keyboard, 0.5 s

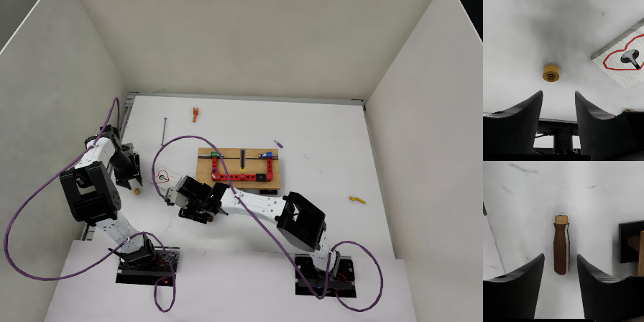R -157 920 277, -52 85 8, 16 0 99, 43. L -410 930 395, 4 100 0, 96 -4 29, 42. Camera 984, 0 88 47, 100 0 0

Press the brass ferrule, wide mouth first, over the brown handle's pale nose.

R> s3
